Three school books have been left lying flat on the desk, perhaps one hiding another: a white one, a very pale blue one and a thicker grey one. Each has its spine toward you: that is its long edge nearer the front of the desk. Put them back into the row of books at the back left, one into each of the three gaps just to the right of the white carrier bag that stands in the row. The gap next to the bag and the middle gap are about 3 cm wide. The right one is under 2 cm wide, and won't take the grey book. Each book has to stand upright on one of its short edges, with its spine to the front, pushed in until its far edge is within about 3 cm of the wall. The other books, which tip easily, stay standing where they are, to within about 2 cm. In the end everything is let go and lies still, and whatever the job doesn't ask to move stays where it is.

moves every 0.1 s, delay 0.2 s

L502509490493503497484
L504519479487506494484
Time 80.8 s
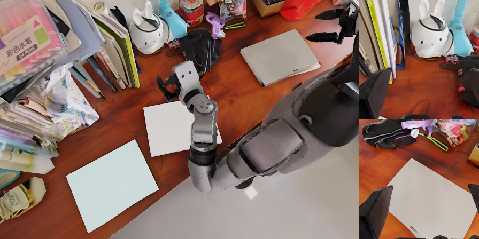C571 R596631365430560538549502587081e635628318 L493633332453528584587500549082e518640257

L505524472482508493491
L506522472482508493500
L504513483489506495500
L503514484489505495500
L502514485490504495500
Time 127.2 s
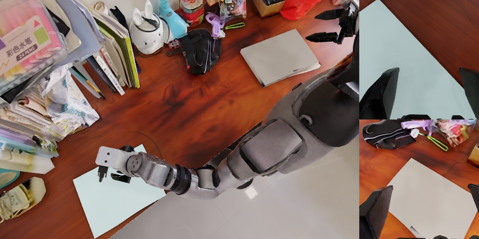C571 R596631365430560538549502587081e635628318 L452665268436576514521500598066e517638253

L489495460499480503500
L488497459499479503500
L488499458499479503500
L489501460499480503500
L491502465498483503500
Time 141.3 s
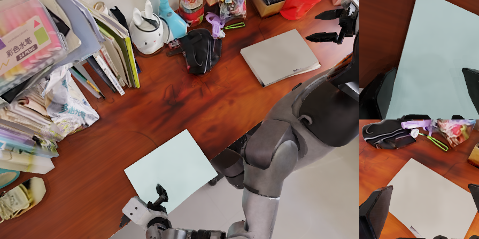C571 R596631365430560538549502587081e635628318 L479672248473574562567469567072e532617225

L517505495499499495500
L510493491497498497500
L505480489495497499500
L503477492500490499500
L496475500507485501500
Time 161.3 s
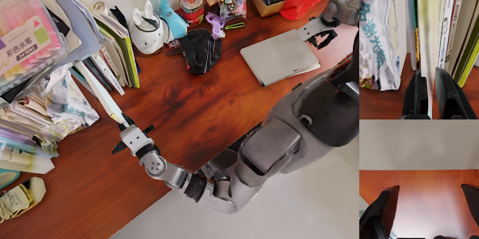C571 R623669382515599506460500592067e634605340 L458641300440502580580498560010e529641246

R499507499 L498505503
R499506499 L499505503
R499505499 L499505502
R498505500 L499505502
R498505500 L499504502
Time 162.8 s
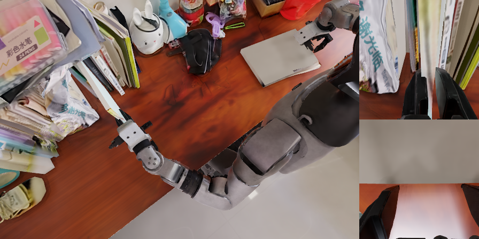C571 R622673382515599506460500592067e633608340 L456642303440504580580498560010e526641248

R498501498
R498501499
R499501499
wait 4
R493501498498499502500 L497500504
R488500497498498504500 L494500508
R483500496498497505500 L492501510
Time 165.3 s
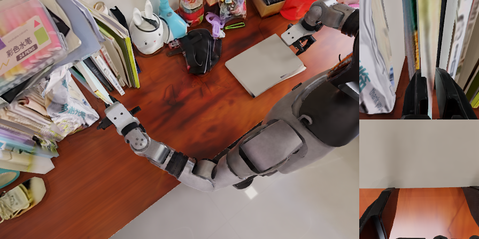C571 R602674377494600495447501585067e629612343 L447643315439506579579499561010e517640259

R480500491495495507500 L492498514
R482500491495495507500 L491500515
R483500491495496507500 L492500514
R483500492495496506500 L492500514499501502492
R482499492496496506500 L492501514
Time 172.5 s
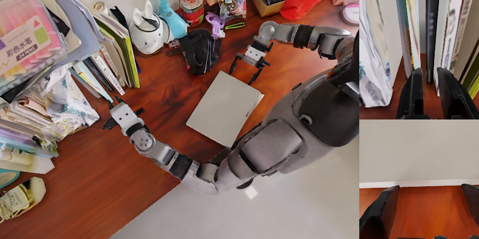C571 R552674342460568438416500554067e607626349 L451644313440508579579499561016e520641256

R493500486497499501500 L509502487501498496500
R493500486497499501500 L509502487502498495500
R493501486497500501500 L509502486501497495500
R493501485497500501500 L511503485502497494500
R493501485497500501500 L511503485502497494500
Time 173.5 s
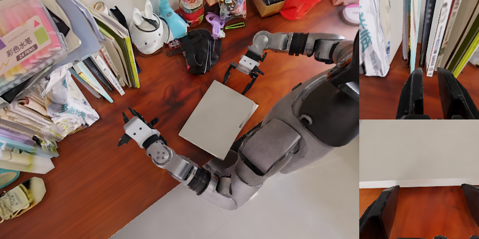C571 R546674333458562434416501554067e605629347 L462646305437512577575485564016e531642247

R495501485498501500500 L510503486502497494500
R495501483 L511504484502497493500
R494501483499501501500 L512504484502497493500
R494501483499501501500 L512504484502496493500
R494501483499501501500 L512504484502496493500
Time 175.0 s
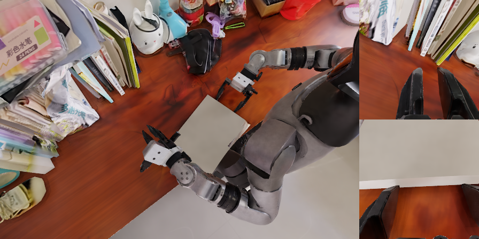C571 R538674318448557436422501563067e606634342 L476646291433518573563461567016e548639240

R495500483 L511504486502497493500
R493500480500503500500 L513505484503497492500
R493500479500503501500 L513505483503497492500
R493500479499503501500 L513504483502497492500
R494501480499503501500 L513504484502497492500
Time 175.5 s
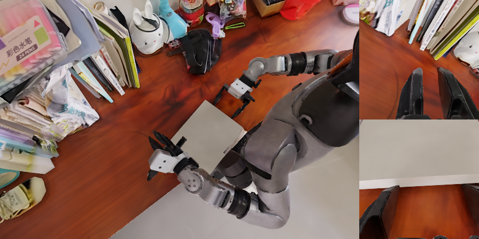C571 R536674312445556438426501567067e605636339 L481647287433520572558453567016e554636238

R493501480500503500500 L513503485502497492500
R493500480500503500500 L513504485503497492500
R493500479500502500500 L512504485503497492500
R493500479500502500500 L512504484502496492500
R493501479500503500500 L513504484502496492500e514484494
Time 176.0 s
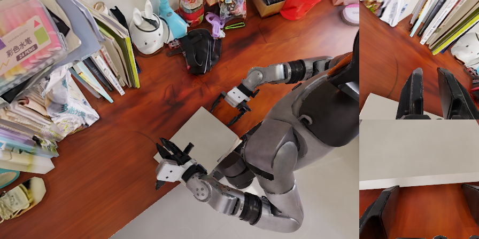C571 R532674306441555441430501571067e604639336 L486647283433522571551444566016e560633237

R493501479500503500500 L513504484502497492500e514484494
R496501485 L509503488502498495500
R499501490 L509503488503497494500
R502501493 L511505484502496493500
R502501493 L513506482503496491500
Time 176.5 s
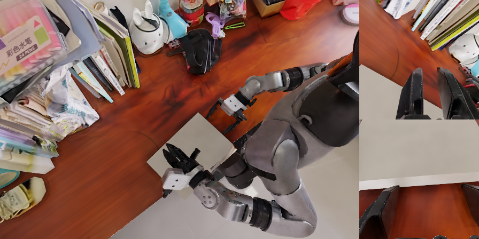C571 R528674300438555444433501575067e602641332 L490648279433524570544437564016e564628236

R502501494 L514505482503496491500
R502501494 L514505481503496490500
R502501495 L510505484501496492500
R504497498 L510505484502496492500
R506494502 L512506482502496492500
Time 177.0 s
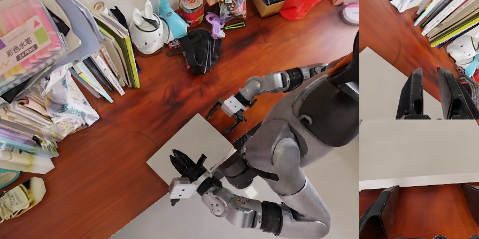C571 R528674300438555444433500575067e602641332 L495648275433526569536430561016e569624236

R507490504 L514506479503495491500
R506487507 L514506480503495491500
R505486506 L513505481503495491500
R503489504 L510505484501496493500
R503490505500500500500 L508504485501497494500
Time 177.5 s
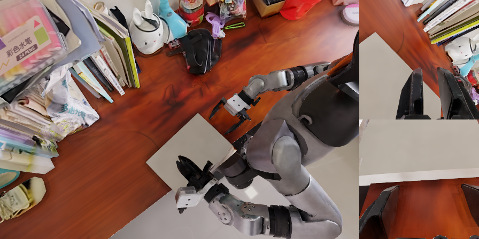C571 R531672301439556444433500574067e604640333 L499649270433528569527423558016e572621236

R503490505 L507504486501497494500
R504489506e503499501 L508505485500496494500
R503488505501500500500 L507504486500497494500
R502489506 L507504486500497495500
R502491506 L506504487500497495500
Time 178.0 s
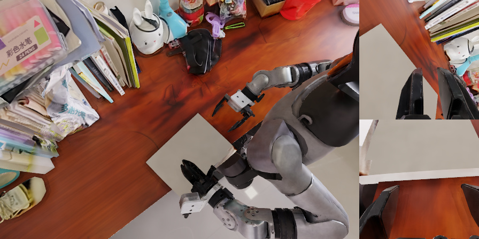C571 R533668302440556444433501574067e605639334 L502650268433528569522419555016e574619236

R502492507501501500500 L506504487499497495500
R501492506 L506504487499496495500
R501492505 L506504487499497496500
R501493504501500500500 L505503487499497496500
R501493504 L505503487498497496500
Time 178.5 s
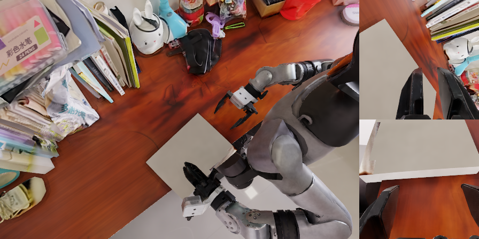C571 R534666303440558445433501575067e606639334 L503650267434529569519417553016e574617236

R501493504 L505503488498497496500
R501494504 L505503488498497496500
R501494504 L505503488499497496500
R500494503 L505503488499497496500
R501494504501499500500 L505503488499497497500
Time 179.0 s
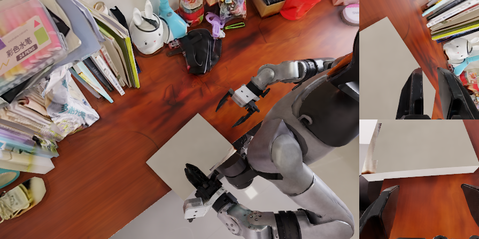C571 R535664304440559446434501575067e607639335 L505651266434530569516416552016e575617236

R501494504 L505503488498497497500
R501494504 L505503488498497496500
R500494503 L505504487498497496500
R500494504 L505504488499497496500
R500494504 L505503488498497496500
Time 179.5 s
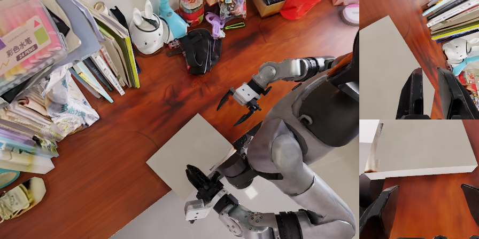C571 R536663305441560446433501574067e607638336 L505651265434530569515415551016e575616236

R500495503 L504503489498497497500
R499496502 L504502490498497497500
R499497502 L503502490498497497500
R499497503 L503502490498497497500
R499497502 L502502492498498498500
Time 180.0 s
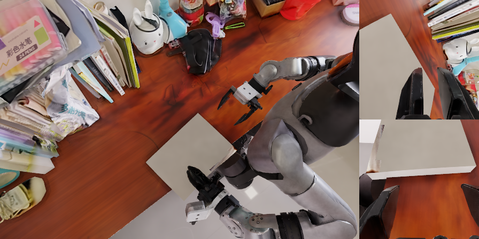C571 R537662305441560446433501574067e607638336 L506651264434530569513415550016e575616236

R499498502 L501501494
L501501497
hold
hold
hold
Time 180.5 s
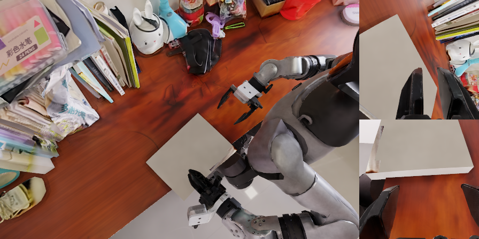C571 R536661305440559446433500574067e607637337 L507652262433533567511415552016e576614236

hold
L511504490504497495540
L522507481508493490540
L523507481509493490538
L523510482512494489519
L524515480514495487507
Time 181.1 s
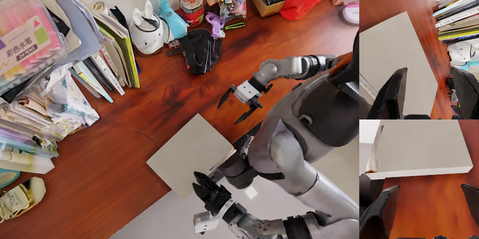C571 R536661306440559446433500574067e607637337 L511653258432535565502413549053e577612236

L524525479516495486500
L522532481517496487500
L515527487513497491500
L505528497512501496500
L496527507512503500500
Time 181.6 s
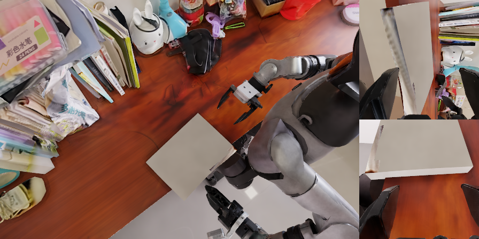C571 R536661306440559446433500574067e607637337 L520661250433531567485405529066e574614235

L492529510511504502500
L497520504506502501500
L497512505504503501500
L494506508504504502500
L492504511504505503500
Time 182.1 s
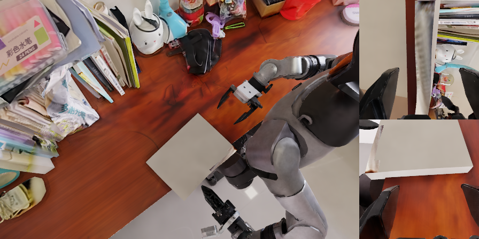C571 R536661306440559446433500574067e607637337 L518671253435519573487402514066e565624233

L493503509503505502500
L495503508502504502500
L495502508503504502500
L496503507503503502500
L495503507502503501500
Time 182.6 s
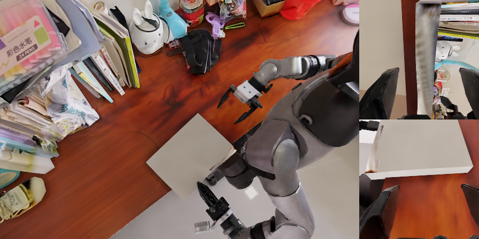C571 R536661306440559446433500574067e607637337 L514672256438512577492401509066e561628233

L496503506502503501500
L498502505501503501500
L500502503
L501501502
L501501502
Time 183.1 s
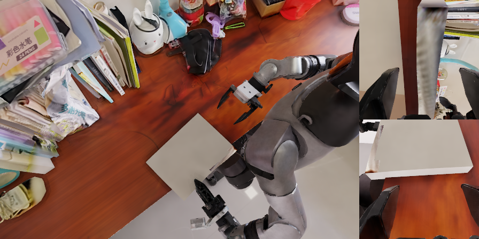C571 R536661306440559446433500574067e607637337 L512673258439508579495400506066e558630234

L501501503
L501501503
L500501502
hold
hold
hold
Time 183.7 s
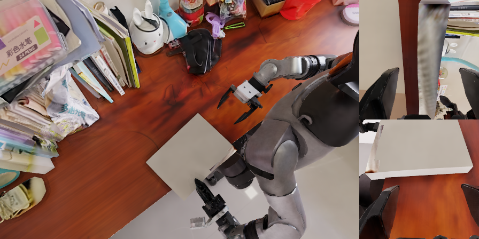C571 R536661306440559446433500574067e607637337 L512673258440508580495400506066e558630234

hold
L500500500500500500460
L500500500500500500460
L500500500500500500460
L500500500500500500467
L500499500500500500479
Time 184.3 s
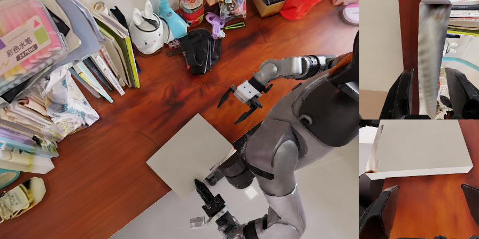C571 R536661306440559446433500574067e607637337 L512673258440508580495400506028e558630234

L499499500500500500481
L499498500500500500481
L499497500500500500481
L499497500
L500496500
L495487496497501507490
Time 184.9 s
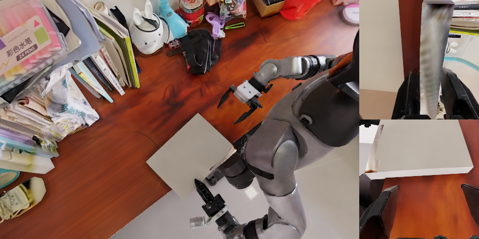C571 R536661306440559446433500574067e607637337 L512673259441509580494400506021e558630233

L491478493493502513490
L486472491489502518490
L483469490487502521490
L480469493486501523490
L477468495486500524490
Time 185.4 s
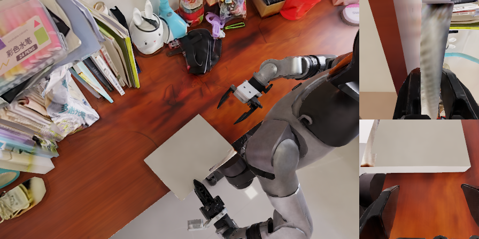C571 R536661306440559446433500574067e607637337 L510666258443507582506401513019e560627232

L474468498485500523490
L472468500484500522490
L471467502484500521490
L469467503483500521490
L468467504483499521490
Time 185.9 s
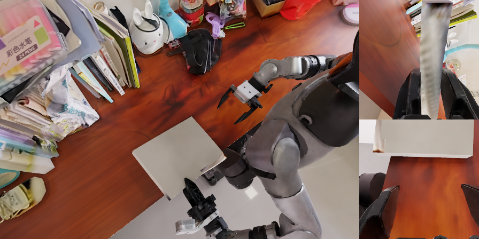C571 R536661306440559446433500574067e607637337 L502655258444508583534411531019e562623230

L467468505483499522490
L466469507484499522490
L465470508484499523490
L465473510485499523490
L465474510485499523490
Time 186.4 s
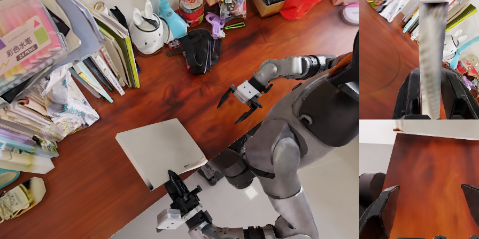C571 R536661306440559446433500574067e607637337 L490643262445511583556432547020e558622228

L464477511485499523490
L463479511485499523490
L462483512485498523490
L462486512485498523490
L464490510487497521490
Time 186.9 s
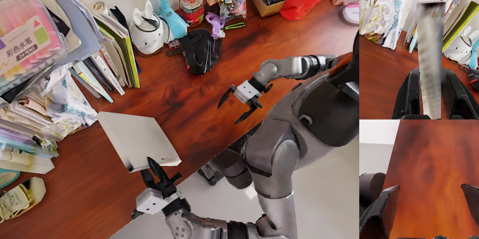C571 R536661306440559446433500574067e607637337 L477635269444511582574461555020e548624227

L469493509488497518490
L474496507490497515490
L482497503493498510490
L486498504496498506490
L488498505498498504490
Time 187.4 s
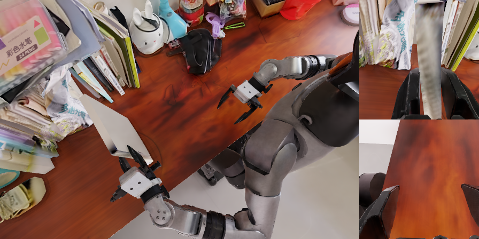C571 R536661306440559446433500574067e607637337 L465632275442510581580490559020e537627229

L488498507498498504490
L490498506498498503490
L491496505498498503490
L491495505499498503490
L491495506499499504490
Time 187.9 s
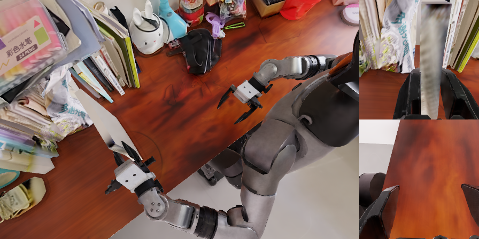C571 R536661306440559446433500574067e607637337 L461633278441511580580495559019e534628231

L492495505500499504490
L494495503500499503490
L496495501
L496494500
L496494500
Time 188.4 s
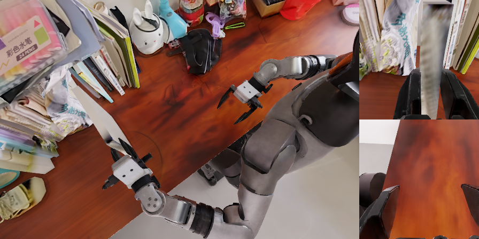C571 R536661306440559446433500574067e607637337 L459633280441511580580497560019e532629232

L496494500
L497495499
L498496499
L498496499
L498496499
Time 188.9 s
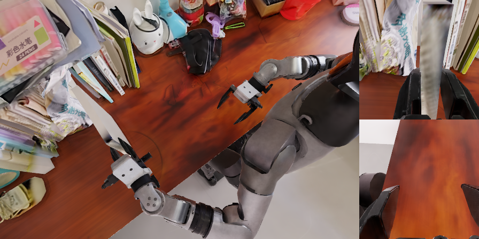C571 R536661306440559446433500574067e607637337 L459633280441511580580497560019e532629232

L499497500
L500497500
L500498500
L500498501
hold
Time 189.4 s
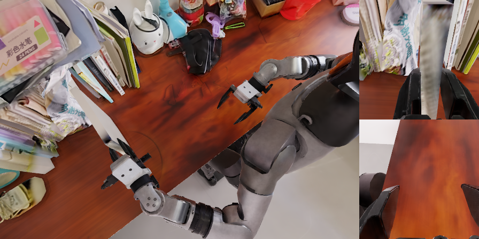C571 R536661306440559446433500574067e607637337 L459633279440511579579498561019e531629232

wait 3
L498499504
L495498508
L494499511501501501490
L495499512
L496500510
L496499509
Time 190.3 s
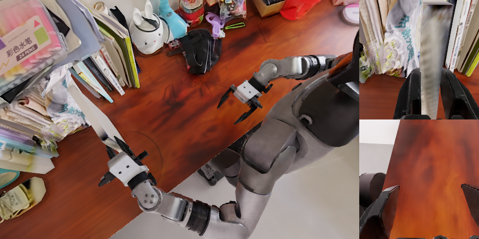C571 R536661306440559446433500574067e607637337 L456633281439511579579498561019e529629233

L497499509
L496499510
L498499508501501500490
L499499506
L501499504
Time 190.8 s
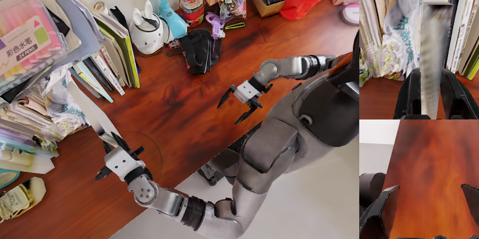C571 R536661306440559446433500574067e607637337 L454633284439511579579498561019e527630234

L501499503
L502498503
L502499503
L502498503
L501499503
L501499502
L501499502
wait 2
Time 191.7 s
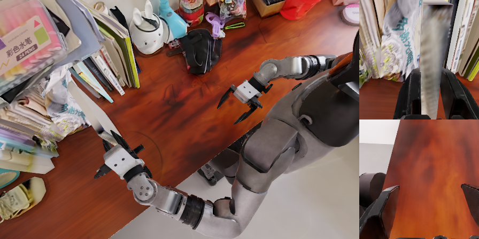C571 R536661306440559446433500574067e607637337 L454633285439510579579498561019e526630235

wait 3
L496499504
L492498509501500501490
L489499513
L488501513
L488503512
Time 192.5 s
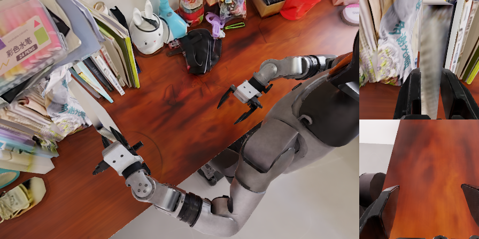C571 R536661306440559446433500574067e607637337 L453632287440509580580497560019e525630236

L488503513
L488503513
L487503514
L486502516
L484502518
